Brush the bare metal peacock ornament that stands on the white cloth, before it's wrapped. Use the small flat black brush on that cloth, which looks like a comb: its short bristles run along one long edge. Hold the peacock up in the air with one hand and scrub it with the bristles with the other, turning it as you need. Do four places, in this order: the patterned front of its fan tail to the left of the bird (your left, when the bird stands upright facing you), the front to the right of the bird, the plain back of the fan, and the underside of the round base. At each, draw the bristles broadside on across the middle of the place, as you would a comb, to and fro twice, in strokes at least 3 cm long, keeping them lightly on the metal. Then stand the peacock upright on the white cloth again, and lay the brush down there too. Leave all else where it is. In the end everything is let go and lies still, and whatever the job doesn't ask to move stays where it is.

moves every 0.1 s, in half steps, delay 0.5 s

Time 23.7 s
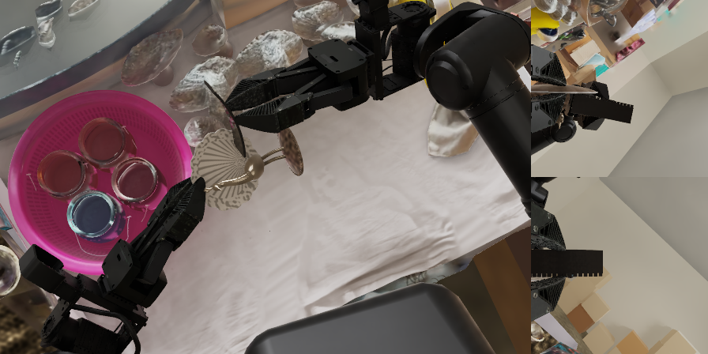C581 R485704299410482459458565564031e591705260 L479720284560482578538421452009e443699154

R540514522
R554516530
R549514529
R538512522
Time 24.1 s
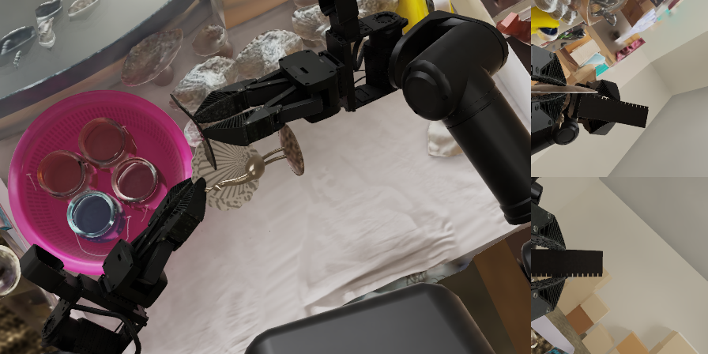C581 R478703295411481458457565563031e588706259 L479720284561482577537421452009e443699154

R509504506
R485498494
R459494482
R445492474
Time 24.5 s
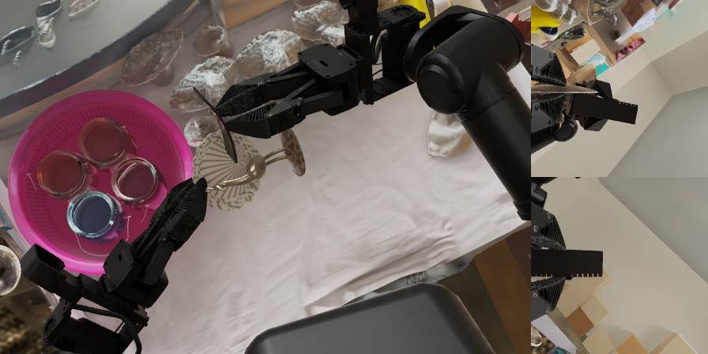C581 R487704299411481458457565563031e591705260 L480720284561482577537421452009e443699154

R449494475
R462498480
R493506496
R517510508e519492507
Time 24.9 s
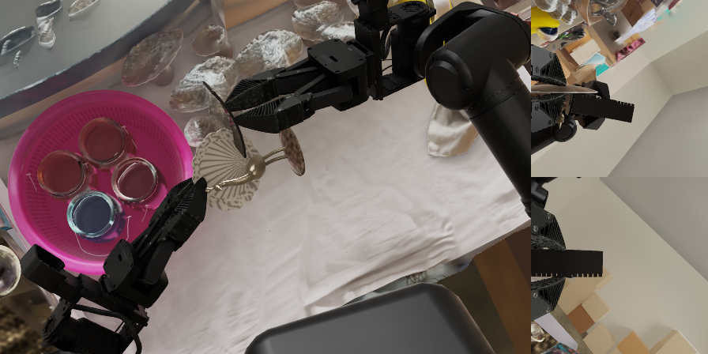C581 R485704299410482459458565564031e591705260 L479720284560482578538421452009e443699154

R540514520e533486510
R555518528
R550516525
R538510522
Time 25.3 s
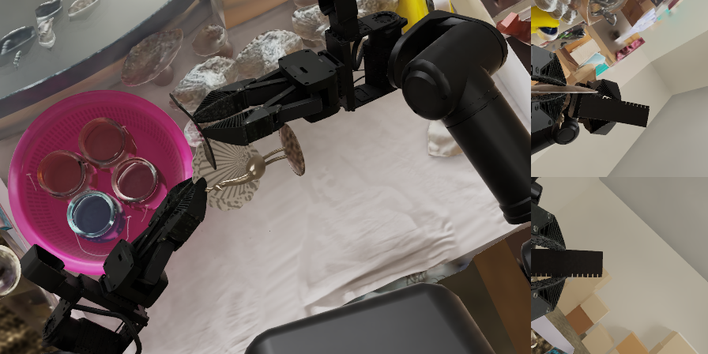C581 R478703295411482458457565563031e589706260 L480720284561481577537421452009e443699154

R525498506
R517488496
R516476502512506503490 L496498499494504492492
R519470515521512505490 L494496499487508484492
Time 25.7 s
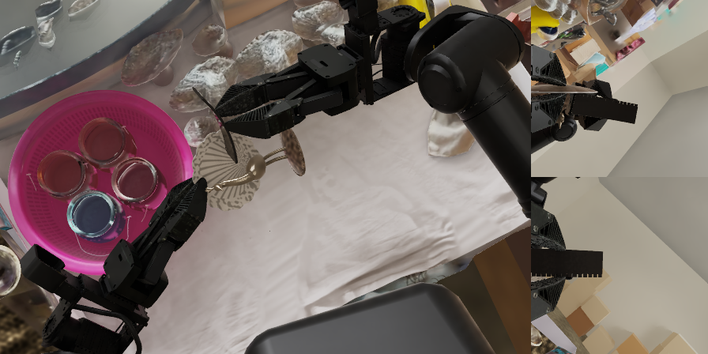C581 R487705299411481458457565563031e593704261 L480720284561482577537421452009e443699154

R520474526528514505490 L490498500484508482492
R517480529532514504490 L490498500483510479492
R511490532534514504490 L492498498481510479492
R509498531533512502490 L492498500480510481492
